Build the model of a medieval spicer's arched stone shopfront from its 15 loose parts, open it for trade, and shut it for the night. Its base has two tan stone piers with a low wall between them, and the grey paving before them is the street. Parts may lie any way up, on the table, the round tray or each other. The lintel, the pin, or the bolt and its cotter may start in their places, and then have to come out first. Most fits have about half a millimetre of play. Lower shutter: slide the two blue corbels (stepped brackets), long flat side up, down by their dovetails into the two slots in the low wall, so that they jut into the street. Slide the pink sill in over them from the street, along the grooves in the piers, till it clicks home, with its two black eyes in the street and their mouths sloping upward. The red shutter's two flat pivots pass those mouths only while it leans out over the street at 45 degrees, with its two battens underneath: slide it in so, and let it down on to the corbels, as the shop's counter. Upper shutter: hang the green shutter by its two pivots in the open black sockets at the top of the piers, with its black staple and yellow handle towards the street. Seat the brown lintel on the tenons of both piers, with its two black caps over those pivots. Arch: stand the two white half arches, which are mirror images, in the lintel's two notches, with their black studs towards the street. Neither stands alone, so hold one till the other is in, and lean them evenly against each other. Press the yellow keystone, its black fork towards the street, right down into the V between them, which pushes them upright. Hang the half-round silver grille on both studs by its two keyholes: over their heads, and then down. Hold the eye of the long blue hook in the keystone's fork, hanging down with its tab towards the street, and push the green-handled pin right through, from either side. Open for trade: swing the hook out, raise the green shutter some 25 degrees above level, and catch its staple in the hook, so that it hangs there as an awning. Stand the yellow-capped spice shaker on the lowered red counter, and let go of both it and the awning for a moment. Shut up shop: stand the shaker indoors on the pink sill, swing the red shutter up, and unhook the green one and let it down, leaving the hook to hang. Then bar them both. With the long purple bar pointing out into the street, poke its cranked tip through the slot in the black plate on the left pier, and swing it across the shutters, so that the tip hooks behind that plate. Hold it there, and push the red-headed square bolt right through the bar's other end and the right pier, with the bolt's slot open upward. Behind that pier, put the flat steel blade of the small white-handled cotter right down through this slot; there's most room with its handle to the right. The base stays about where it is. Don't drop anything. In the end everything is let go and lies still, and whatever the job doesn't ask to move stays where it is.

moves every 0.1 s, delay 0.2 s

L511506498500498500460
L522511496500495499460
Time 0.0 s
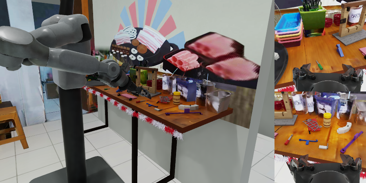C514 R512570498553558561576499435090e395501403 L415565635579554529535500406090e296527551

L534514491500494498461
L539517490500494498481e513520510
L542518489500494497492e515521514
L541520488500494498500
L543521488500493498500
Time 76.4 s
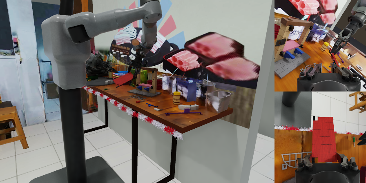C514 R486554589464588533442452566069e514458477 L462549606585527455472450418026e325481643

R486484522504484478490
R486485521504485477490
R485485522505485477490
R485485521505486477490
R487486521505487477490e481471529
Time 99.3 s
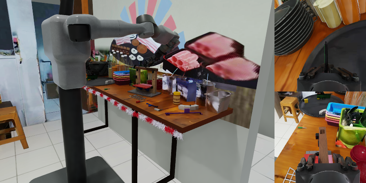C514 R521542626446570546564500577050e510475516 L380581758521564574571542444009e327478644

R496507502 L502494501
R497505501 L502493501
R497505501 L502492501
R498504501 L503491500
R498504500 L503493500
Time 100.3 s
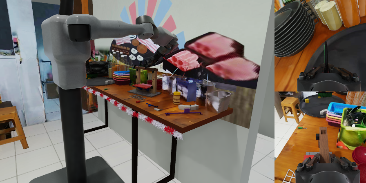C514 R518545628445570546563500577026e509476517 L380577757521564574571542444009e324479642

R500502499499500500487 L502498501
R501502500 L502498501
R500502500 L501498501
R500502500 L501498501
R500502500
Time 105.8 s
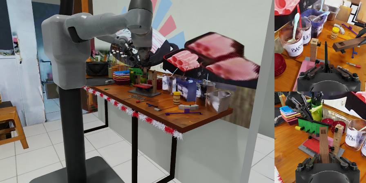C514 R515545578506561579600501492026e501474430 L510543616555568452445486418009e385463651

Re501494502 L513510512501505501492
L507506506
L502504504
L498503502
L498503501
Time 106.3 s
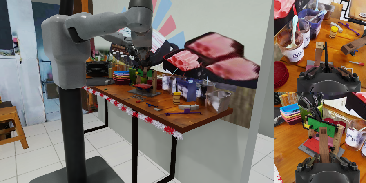C514 R515545578506561579600501492026e501472430 L517545619549569447436486424009e399464647

L498503501
L499502500
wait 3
L500502500
L501504500502499500492
L501503500
hold
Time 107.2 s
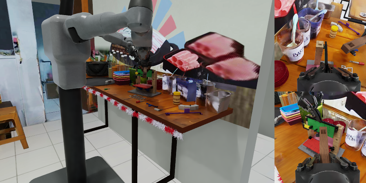C514 R515545578506561579600501492026e501472430 L517546620549569447437487424009e399465647

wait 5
L500502500
L500504500
L500506500
L499507500
L500505500
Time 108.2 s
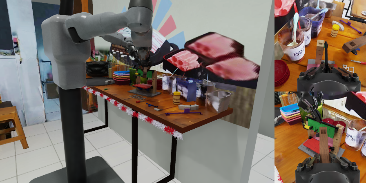C514 R515545578506561579600501492026e501472430 L517548620549570448437488423009e399465647

L500503500
L500502500
L500502500
L500502500
hold
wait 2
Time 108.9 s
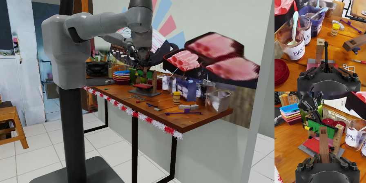C514 R515545578506561579600501492026e501472430 L517549620549570448437488423009e400465647

hold
L500503500
L500505500499501500492
L500504500
hold
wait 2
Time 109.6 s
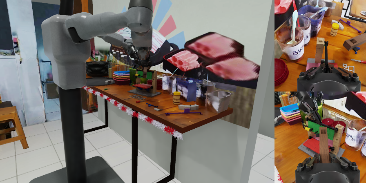C514 R515545578506561579600501492026e501472430 L517550620549570447436487424009e400466647

hold
L500501500500500500514
L500501500500500500512
L500500499500500500510
L501498499
L500498499
L500498499
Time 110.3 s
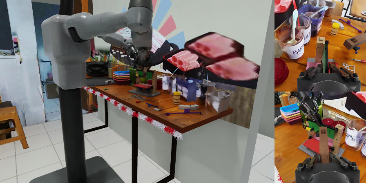C514 R515545578506561579600501492026e501472430 L517551620549570447437487424020e400466647

L500498499
L497493503
L493487507
L489482513
L487481514
R501494512498494499490 L484479512500497499500
R502487524495487498490 L482478509499494498500
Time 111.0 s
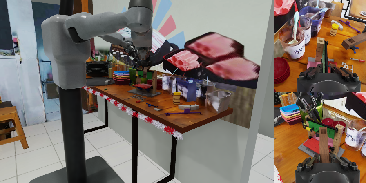C514 R515545578506561579600501492026e503471433 L513545624549570447436487424020e394464649

R507481535495483497490 L476483502497490495500
R508481540495481497490 L472488496496486493500
R507486540495480497490e519470558 L465498491494485492500
R507488540496481497490e515472561 L465503487493485491500
R507494538496481497490 L467513488493486492500
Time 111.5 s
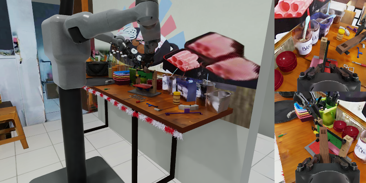C514 R515540591487567573598500518026e509464448 L503539628564564456451489413020e374463652

R506497538497480498490 L470519487493488493500
R506501537497481499490 L477520490494491495500
R506503536498483499490 L482518492495494497500
R504505534499484499490 L491508495498497498500
R503507532499484500490 L496503497
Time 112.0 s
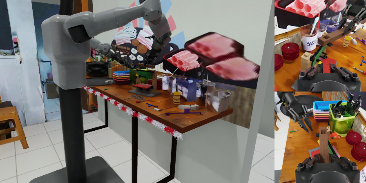C514 R517537609465571561586499551026e514457478 L490546625580550467471486406020e350472652

R503508529499486500490 L500499498
R503509528499488500490
R501508523500490501490
R501508519500493501490
R501507514500495501490
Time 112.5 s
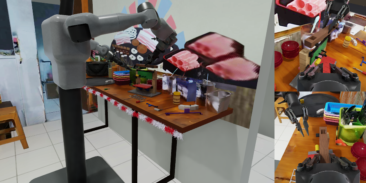C514 R519539622450572549570500572026e512463505 L488548625581549468472485405020e348474652

R500505512500496500490
R499503507
R499501503
hold
hold
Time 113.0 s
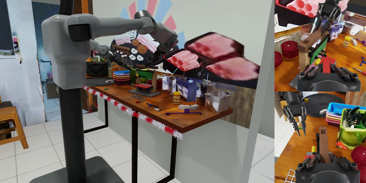C514 R519541627446571545564500577026e509470517 L488548624581549468472485405020e348474652

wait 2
R499502501501499501490
R498504502
R497506503
R497503502
hold
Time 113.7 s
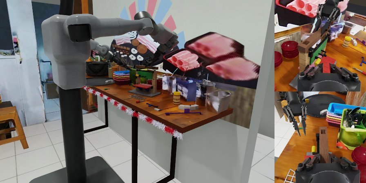C514 R518543628445571545564500577026e508471518 L488548624581549468472485405020e348474652

hold
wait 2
R501499500
R502499500
hold
hold
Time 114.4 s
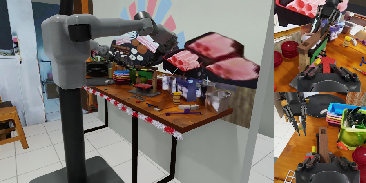C514 R518543628445571545564500577026e508471518 L488548624581549468472485405020e348474652

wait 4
R500502500
R499504500
R499506500
R500506500
R500505500
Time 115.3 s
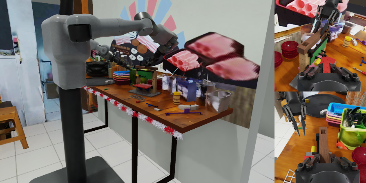C514 R518543628445570545564500577026e508472519 L488548624581549468472485405020e348474652

R500504500
R500503500
R500503500
R500503500
R499503500
R499503500
R500503500
R500503500
R499503500
R499503500
R500503500
R500503500
R499503499
R498503499
R499503500
R499503500
R499503500
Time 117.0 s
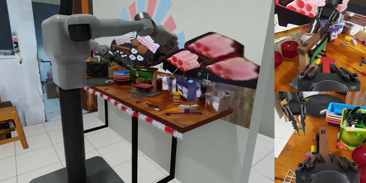C514 R518544628445570546564500577026e508472518 L488548624581549468472485405020e348474652

R500503500
R499503499
R499503499
R499503499
R499503500
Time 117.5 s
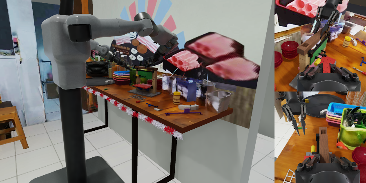C514 R518544628445570545564500577026e508472518 L488548624581549468472485405020e348474652

R499503500
R499503500
R499503500
R499503500
R499503500
R499503500
R499503500
R499503500
R499503500
R499503500
R499503500
R499503500
R499503500
R499503499
R498503499
R498503500
R498503500
R499503500
R500503500
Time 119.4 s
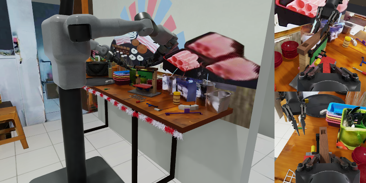C514 R518544628445570546564500577026e508472518 L488548624581549468472485405020e348474652

R499503499
R499503499
R499503499
R499503500
R499503500
R499503500
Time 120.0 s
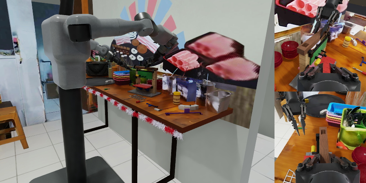C514 R518544628445570545564500577026e508472518 L488548624581549468472485405020e348474652

R499503500
R499503500
R499503500
R499503500
R499503500
R499503500
R499503500
R499503500
R499503500
R499503500
R499503500
R498503499
R498503499
R498503500
R498503500
R499503500
R499503499
R499503499
R499503499
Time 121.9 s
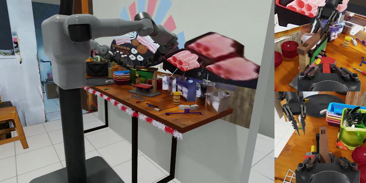C514 R518544628445570546564500577026e508472518 L488548624581549468472485405020e348474652

R499503499
R499503500
R499503500
R499503500
R499503500
R499503500
R499503500
R499503500
R499503500
R499503500
R499503500
R499503500
R499503500
R499503500
R499503500
R498504499
R497504499
R498504500
R498504500
R499504500
R499504499
R499504499
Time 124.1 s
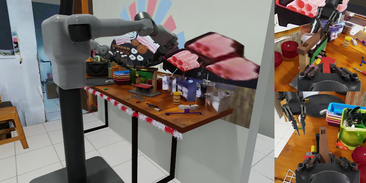C514 R518544628445570546564500577026e509472518 L488548624581549468472485405020e348474652

R499504499
R498504499
R498504499
R498504499
R498504499
R498504499
R498504499
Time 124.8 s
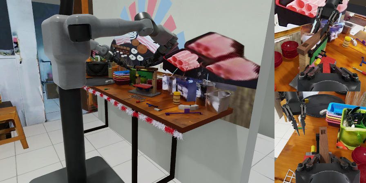C514 R518544628445570546564500577026e509472518 L488548624581549468472485405020e348474652

R498504499
R498504499
R498504499
R498504499
R498504499
R498504499
R498504499
R498504499
R498504499
R498504499
R497504499499499501490
R497504500
R498503501499501500490
R498501500
R499500499500499500490
hold
R498500499
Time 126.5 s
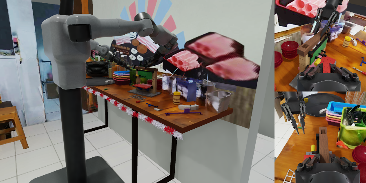C514 R518545628445570545564500577026e508472518 L488548624581549468472485405020e348474652

hold
R498500500
hold
hold
hold
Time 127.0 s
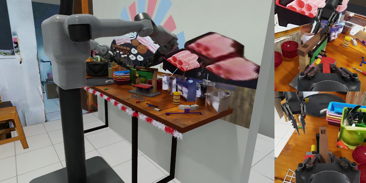C514 R518545628445570545564500577026e508473519 L488548624581549468472485405020e348474652

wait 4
R499502500
R499503500
R499503500
R499503499
R499503500
R499503500
R499503500
R499503500
R499503499
R499502500
R499502500
R499502500
R499502500
R499503499
R499503499
R499502500500500500514 L487501505504502502529
R499502500499500500512 L474503510508504503529
R499502499499500500510 L461504518512506505520
